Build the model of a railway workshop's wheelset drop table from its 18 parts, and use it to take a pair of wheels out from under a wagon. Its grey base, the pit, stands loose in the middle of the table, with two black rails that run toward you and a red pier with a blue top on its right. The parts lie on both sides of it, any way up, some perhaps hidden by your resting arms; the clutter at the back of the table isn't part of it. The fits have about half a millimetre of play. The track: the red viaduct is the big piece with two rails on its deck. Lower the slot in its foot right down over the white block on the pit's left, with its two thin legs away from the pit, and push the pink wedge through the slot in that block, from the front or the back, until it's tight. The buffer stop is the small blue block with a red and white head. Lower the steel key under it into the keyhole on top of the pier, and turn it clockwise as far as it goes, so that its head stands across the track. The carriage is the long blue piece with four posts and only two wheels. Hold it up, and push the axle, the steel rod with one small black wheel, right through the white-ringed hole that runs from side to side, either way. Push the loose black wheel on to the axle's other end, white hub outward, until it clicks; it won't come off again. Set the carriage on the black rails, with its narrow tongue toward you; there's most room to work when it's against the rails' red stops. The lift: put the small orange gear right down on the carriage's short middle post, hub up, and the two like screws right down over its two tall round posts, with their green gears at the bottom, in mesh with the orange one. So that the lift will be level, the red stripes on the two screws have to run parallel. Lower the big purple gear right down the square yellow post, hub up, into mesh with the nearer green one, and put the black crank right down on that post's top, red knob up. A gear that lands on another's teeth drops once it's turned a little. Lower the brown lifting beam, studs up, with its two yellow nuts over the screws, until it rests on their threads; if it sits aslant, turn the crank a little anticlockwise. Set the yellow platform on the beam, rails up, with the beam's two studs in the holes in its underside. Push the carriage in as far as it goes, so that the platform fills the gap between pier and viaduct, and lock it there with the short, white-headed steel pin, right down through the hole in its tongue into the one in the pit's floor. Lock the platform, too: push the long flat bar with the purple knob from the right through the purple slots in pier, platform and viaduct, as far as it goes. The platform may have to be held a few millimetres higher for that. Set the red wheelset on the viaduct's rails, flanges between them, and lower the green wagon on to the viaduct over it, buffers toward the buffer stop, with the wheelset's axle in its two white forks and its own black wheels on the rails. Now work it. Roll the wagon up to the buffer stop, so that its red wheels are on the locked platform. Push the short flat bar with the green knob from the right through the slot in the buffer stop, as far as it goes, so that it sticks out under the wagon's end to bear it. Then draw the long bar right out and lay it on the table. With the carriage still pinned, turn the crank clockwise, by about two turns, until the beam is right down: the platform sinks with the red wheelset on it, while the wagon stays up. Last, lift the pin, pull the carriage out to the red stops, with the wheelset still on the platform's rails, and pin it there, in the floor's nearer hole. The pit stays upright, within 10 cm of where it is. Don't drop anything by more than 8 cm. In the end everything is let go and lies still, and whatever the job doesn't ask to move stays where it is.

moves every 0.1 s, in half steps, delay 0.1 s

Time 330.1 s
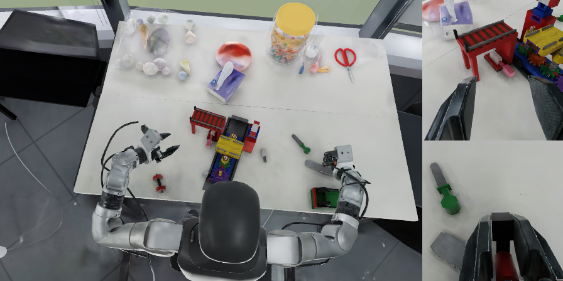C566 R609736338492561579599492515017e589698263 L477708338572537559563501422045e434699270

R435468488512480483490
R434470482510480481490
R430476476506480481490
R428474479506480481490
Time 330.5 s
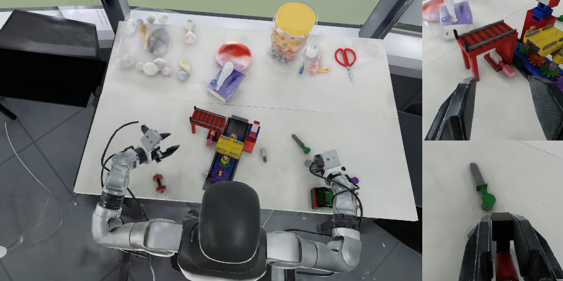C566 R597732334488558581594480528017e590696253 L477708338572537559563501422045e434699270

R428476479504482480490
R425478475500482480490
R423480475498482480490
R423484475494482480490
